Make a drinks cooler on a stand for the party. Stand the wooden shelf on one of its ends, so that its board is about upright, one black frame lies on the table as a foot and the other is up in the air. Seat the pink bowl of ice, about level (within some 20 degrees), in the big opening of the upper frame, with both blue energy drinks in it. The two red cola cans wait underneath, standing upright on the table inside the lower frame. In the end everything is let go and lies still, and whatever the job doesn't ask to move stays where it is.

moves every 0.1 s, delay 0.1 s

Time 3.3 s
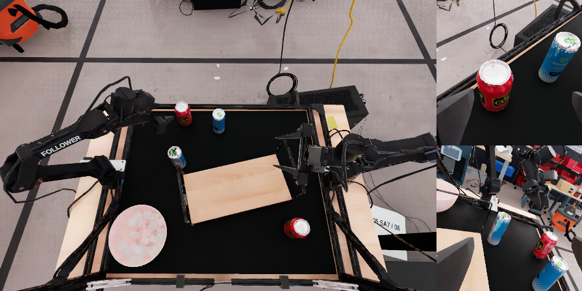C566 R537655314402516513505455589080 L448680365562557554569492428080

R456488487525493485500
R453493486525492485500
R450498485524491485500
R449504484523490485500
R449509484523489485500
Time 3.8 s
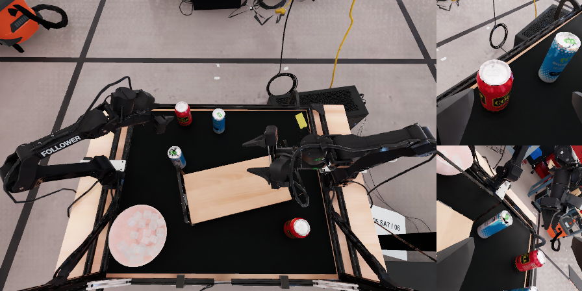C566 R511653306409539511474423558080 L448680365562557554569492429080

R449514484522489486500
R451520484521488486500
R454525484520488486500
R457527485519488487500
R461529486517489489500
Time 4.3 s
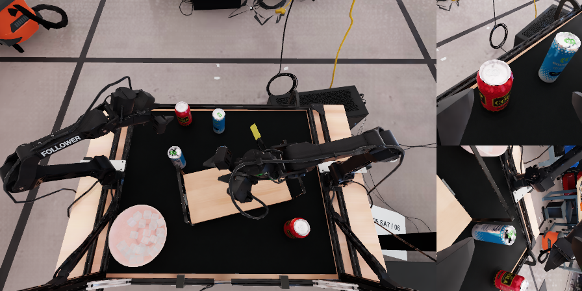C566 R487663298418557509445419521080 L448680365562557554569492429080

R466529487515489490500
R470529488513490491500
R475528489512491492500
R480525491510492493500
R485521493508493494500
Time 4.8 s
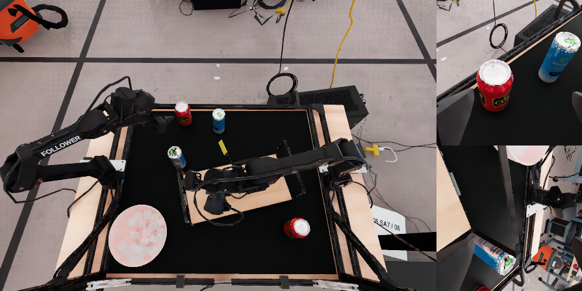C566 R473678291426567509433426493080 L448680365562557554569492429080

R489516495506495496500
R493510498503497497500
R497504499
hold
hold
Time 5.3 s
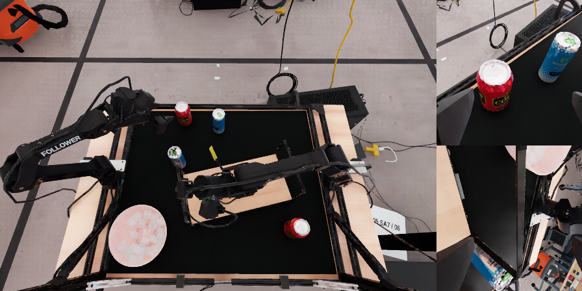C566 R470682290429570508430430486080 L448680365562557554569492429080

hold
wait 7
R497503501500500500485
R493506501500500500485
R492507501500500501491
R493506501500500501479
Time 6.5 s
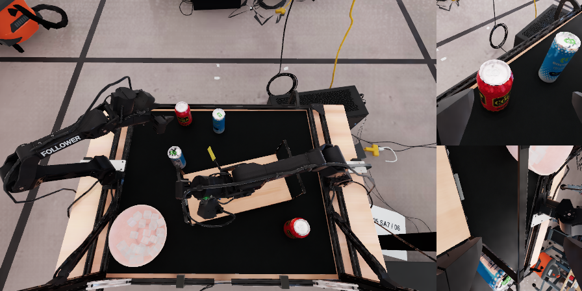C566 R469684290429570509430430486066 L448680365562557554569492429080

R494505500500499500479
R494505501500500500487
R495504501
R495504501
R495503500
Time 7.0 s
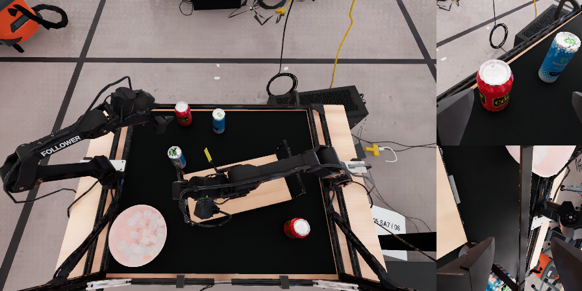C566 R466687291428569508430430486045 L448680365562557554569492429080

R496502501
R497502501
R497502501500500500483
R496503501500500500483
R496503501500500500489
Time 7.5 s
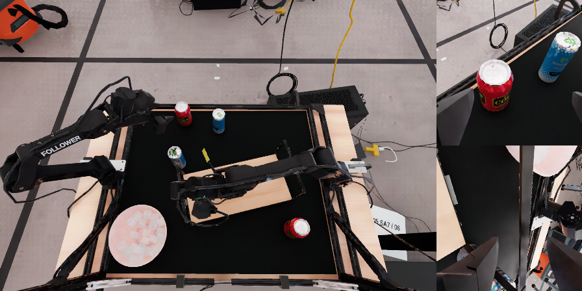C566 R464688291429569509430430486035 L448680365562557554569492429080

R496503501
R496503501
R497502500
R497503501
R496503501
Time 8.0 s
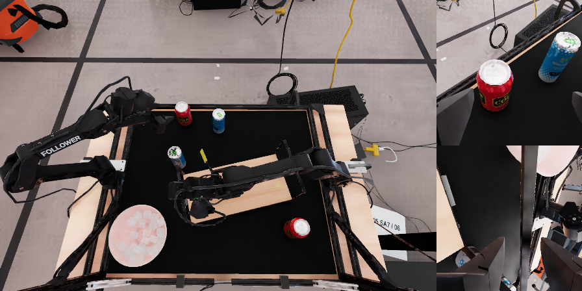C566 R462690291429569509430430486028 L448680365562557554569492429080

R497502501
R499500501500500500472
R500500500500500500472
R500500500500500500484
R500500500500500500494
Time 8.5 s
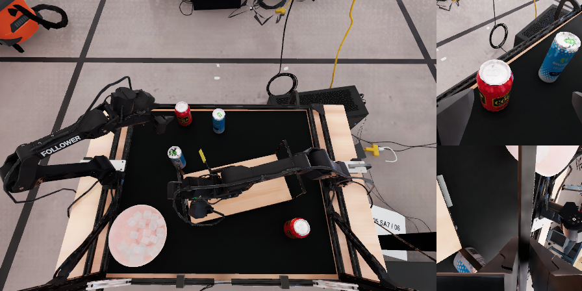C566 R461691291428569509430430486007 L448680365562557554569492429080

R500500500500500500494
R500500500501500500494
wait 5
R500489500499500503494
R501477500498500506494
R502465501498500508494
R502454501498500511494
R503446501497500512494
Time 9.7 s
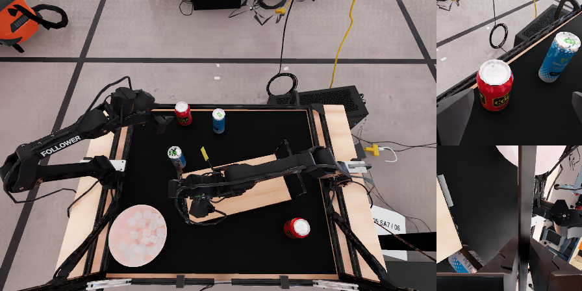C566 R462684291425565508434426487007 L448680365562557554569492429080

R505442501497500512494
R505440502497500512494
R506438501497500513494
R506439502497500514493
R506438502496500515493
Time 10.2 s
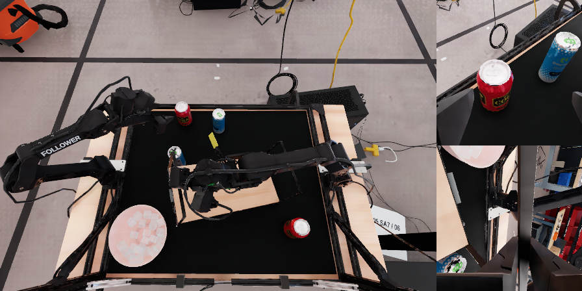C566 R463655292413549505451413490008 L448680365562557554569492429080

R505442501496500516493
R505445502496500518493
R505454501496500518493
R505459501496500518493
R505460501495500518493
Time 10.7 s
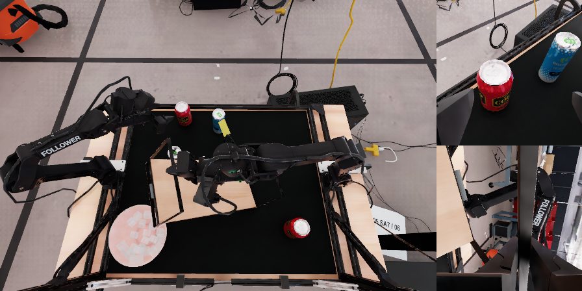C566 R464633292403524502476403495008 L448680365562557554569492429080

R505459501495500518493
R509462503496500518493
R513466504496500517493
R513475497497495511493
R512482491499491506493
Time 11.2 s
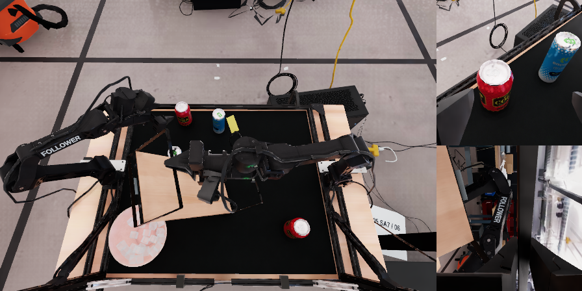C566 R466622292400502501498400501008 L448680365562557554569492429080

R510486490499491504493
R508488489499491503493
R507488488500489503493
R507487488500489503493
R507489487500489503493
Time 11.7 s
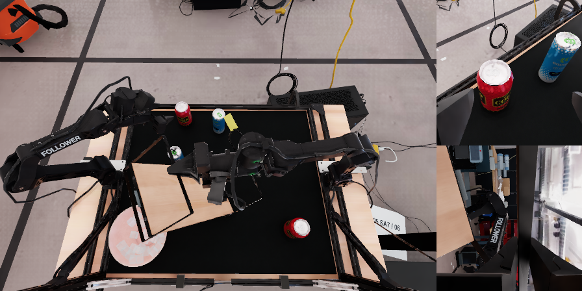C566 R468620286401501484499400502008 L448680365562557554569492429080

R507489486500489503493
R507488488500490503493
R508488487500489503493
R508489487500488503493
R507490488500489502493
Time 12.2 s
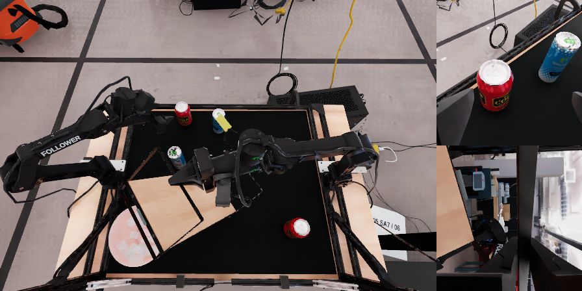C566 R470620279406501466499400502008 L448680365562557554569492429080

R507489487499489503493
R508490487499489503493
R508490488500489503493
R508491487500489502493
R508491486500488502493
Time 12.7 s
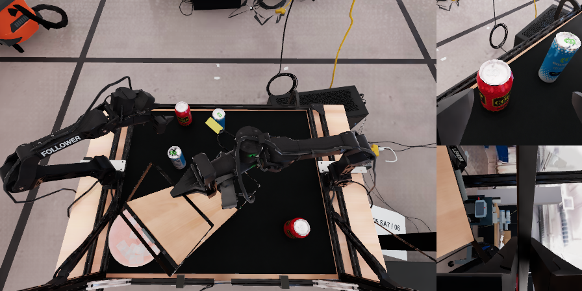C566 R472620272415500447498400502008 L448680365562557554569492429080

R507491487500489503493
R508491487500489503493
R508492487500489503493
R508492488500490502493
R509495498496494504493
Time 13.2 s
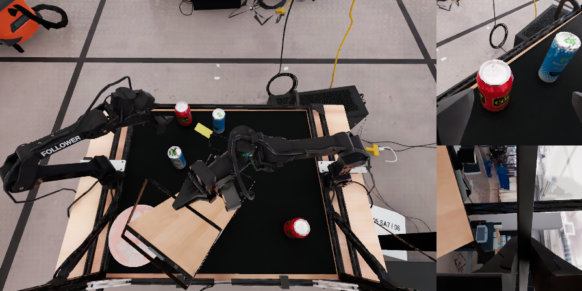C566 R474620265426500433498400502008 L448680365562557554569492429080

R510496507492498507493
R509498511491499508493
R507494508494500506493
R507495507496500504493
R507497509496500503493
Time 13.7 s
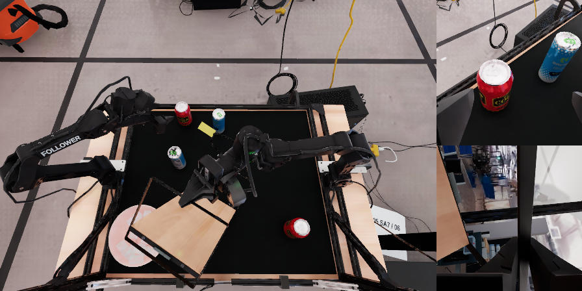C566 R478620268428487431506401513008 L448680365562557554569492429080

R507499510495500503493
R506499509495499503493
R505500507496499502493
R504500506497500502494
R504500506
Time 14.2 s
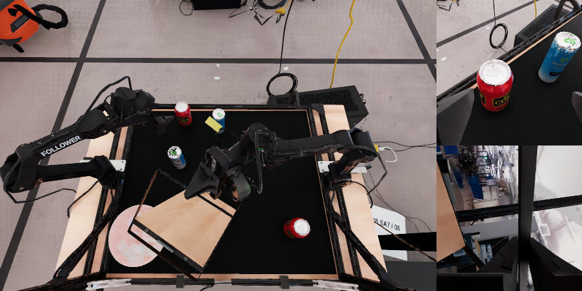C566 R480619273429478433511403520007 L448680365562557554569492429080

R503501505498500501494
R503501505
R503501505
R503501505499499500494
R503501504
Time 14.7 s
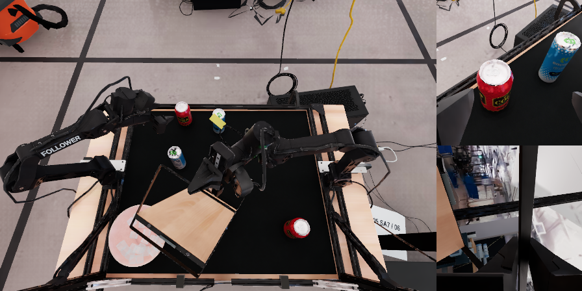C566 R482619275429476434513403522007 L448680365562557554569492429080

R502502504499500500494
R502502504
R502502504499500500494
R502502504
R502503504498499500494
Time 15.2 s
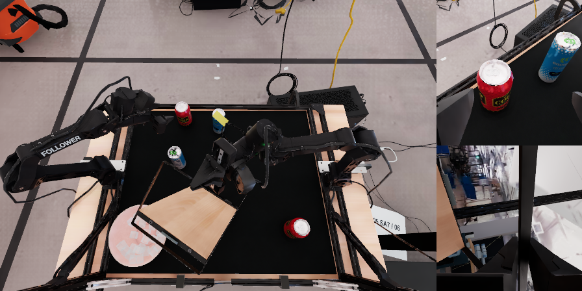C566 R483619277430474434514404524007 L448680365562557554569492429080

R502503504
R502502504
R501503503
R500502501
R500502500
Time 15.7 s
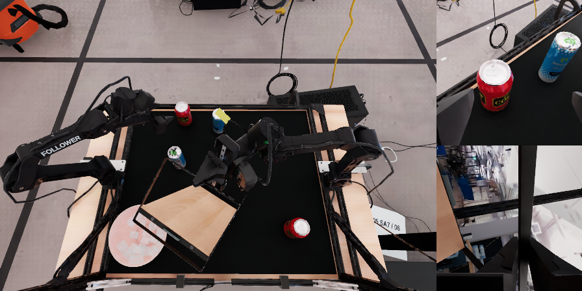C566 R484619279430472434515404525007 L448680365562557554569492429080

R499503500
R499503500
R499503500
R500502500
R500502500
R499502500
R503502506499500500494
R506501511498500501494
R507502513498500501494
R507501512498500501494
R507502513
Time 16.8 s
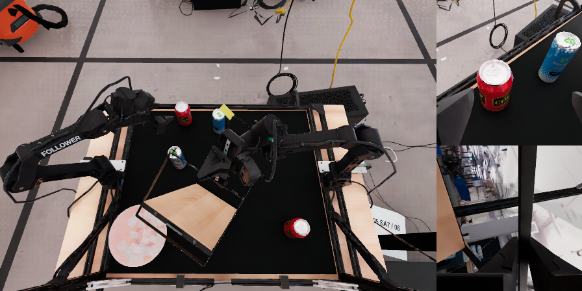C566 R487618283431469435516405527007 L448680365562557554569492429080

R508503512
R508503512
R507503513
R507503513
R507503513
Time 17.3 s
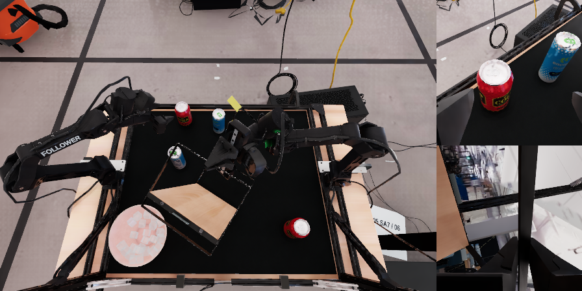C566 R491619290431468435517406528008 L448680365562557554569492429080

R505502509
R505503509
R507503511
R507504513
R507503513
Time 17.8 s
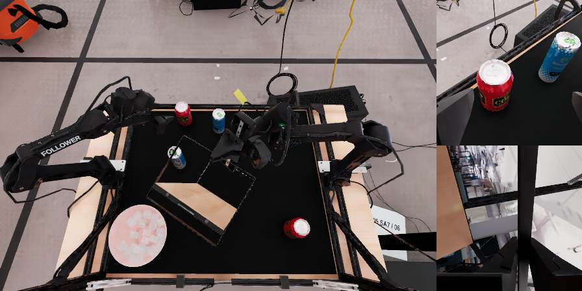C566 R495620295430468435517406528008 L448680365562557554569492429080

R508503513
R508503513
R508502512
R507502512
R507503512
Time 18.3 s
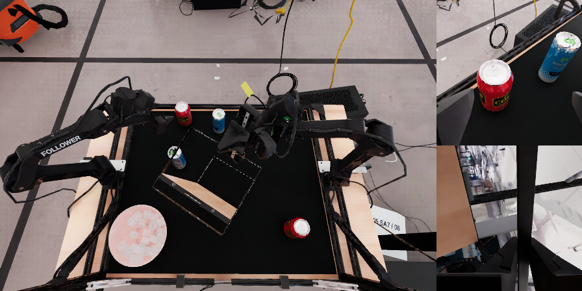C566 R498621301431469435516405528008 L448680365562557554569492429080

R508503512
R509503513
R508503512
R508503512
R508502512
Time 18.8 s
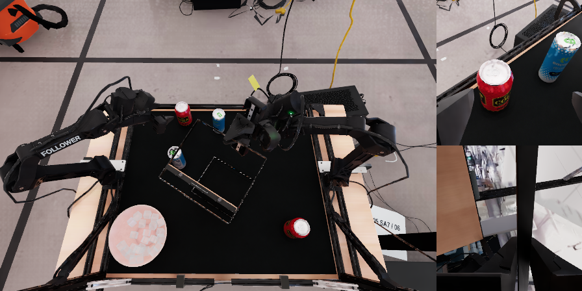C566 R502623307430469435516405529008 L448680365562557554569492429080

R507502511
R504501505
R502499501
R500499500500500500514
hold
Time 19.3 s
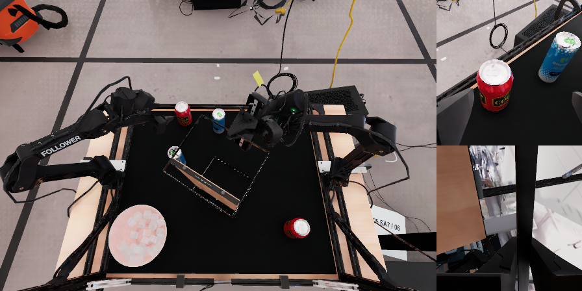C566 R504623311430469435515406529010 L448680365562557554569492429080

R501498500
R501498500500500501492
R501499500500500501491
R500499500500500500494
hold
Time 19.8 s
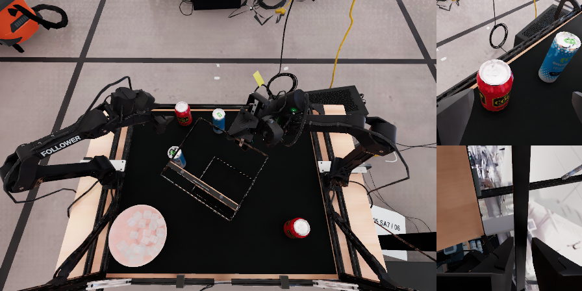C566 R504623310431469435516406529013 L448680365562557554569492429080

hold
hold
R501500499500500501507
R500500499500500500507
R500500500500500500505
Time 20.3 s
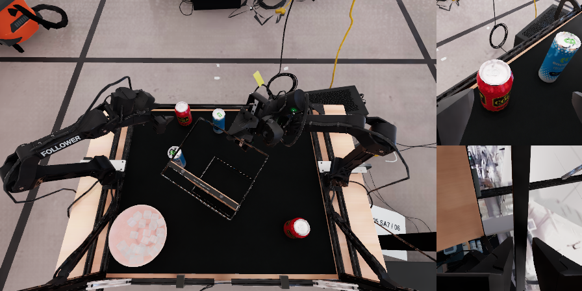C566 R504623310431469435516406529017 L448680365562557554569492429080

hold
hold
hold
R499501500500500500509
R500500500500500500509
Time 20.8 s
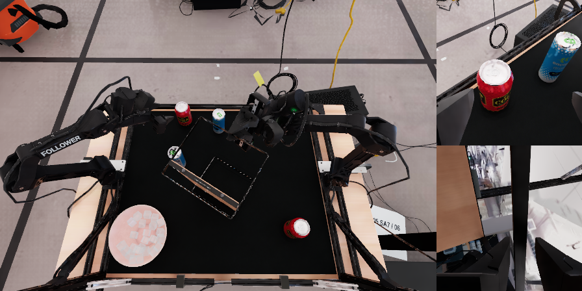C566 R504623310431468435516406529021 L448680365562557554569492429080

R501499500500499500505
hold
hold
hold
R499500500500500500508
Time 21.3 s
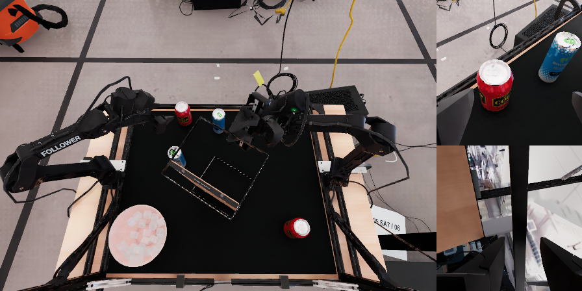C566 R504623310431469435516406529028 L448680365562557554569492429080

R499501500500500500508
R500500500500500500505
hold
hold
hold
R504502504500500500516
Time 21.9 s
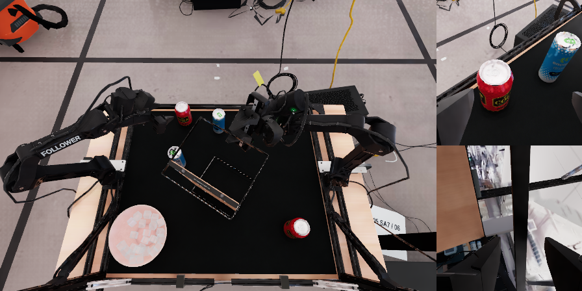C566 R504623310431469435515406529035 L448680365562557554569492429080

R508505508500500500516
R510506509500500500510
R510506509
R508503506
R508504506500500499529
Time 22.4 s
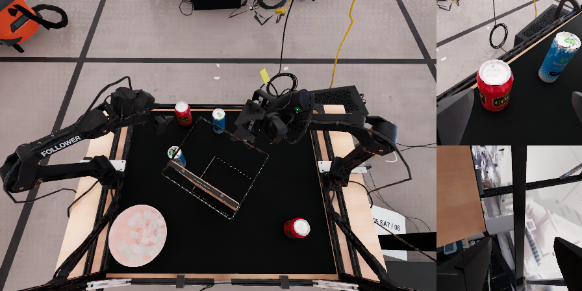C566 R508625315431468435516406529051 L448680365562557554569492429080

R510504507500500499529
R511504510500500500518
R511505509
R511504509
R508505507
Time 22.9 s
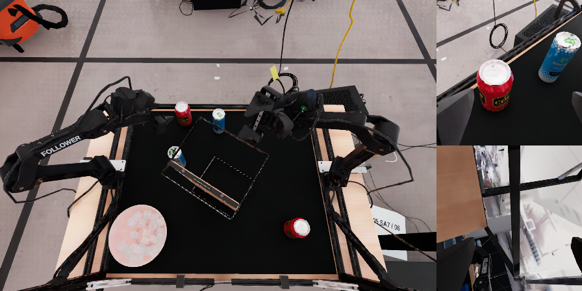C566 R514627319431468435516406529079 L448680365562557554569492429080

R518490503500500498500
R528478499500500497500
R533466493499500497500
R531461489498499496500
R529457486498499497500
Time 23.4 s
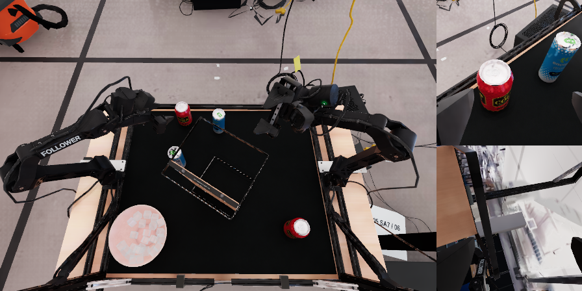C566 R526615317430470435512405530079 L448680365562557554569492429080

R528457485498500496500
R527456483499500497500
R525456483498499497500
R522460485498499498500
R520465487499500498500
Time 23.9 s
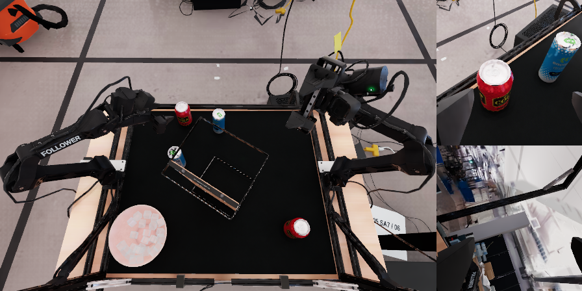C566 R538594310429472436508406533079 L448680365562557554569492429080

R511481493
R504494497
hold
hold
hold
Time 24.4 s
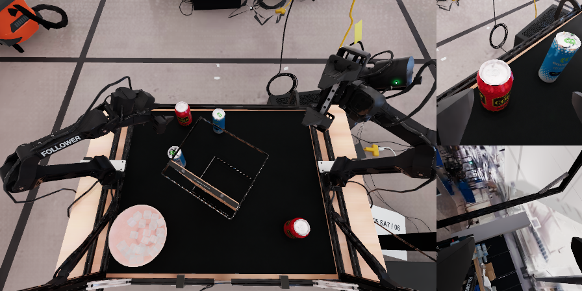C566 R542587308429472436506406533079 L448680365562557554569492429080

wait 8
L504500492500504499500
L512502470500514499500
L519503440501527498500
L520504414501539497500
L511507398501546496500
L498509393500548495500
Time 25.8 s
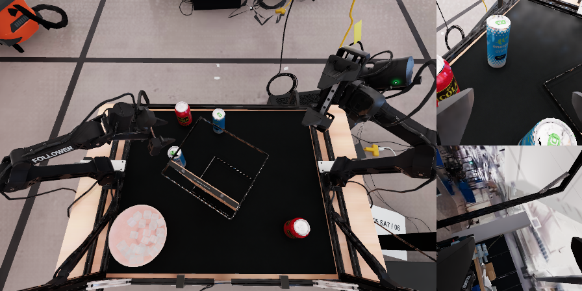C566 R542587308429472436506406533079 L454681333583553517526490404080

L485510399500547495500
L477509413500543495500
L475508434500534495500
L482505461500521497500
L492502485500508499500
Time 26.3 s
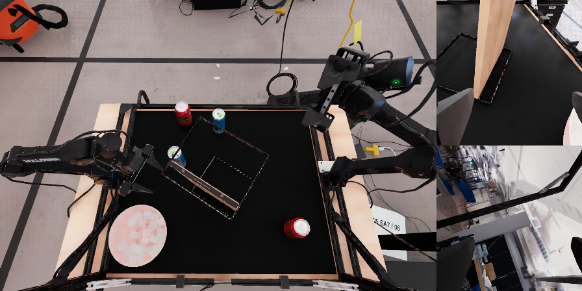C566 R542587308429472436506406533079 L446685297581546464465490407080

L498500497
hold
hold
hold
hold
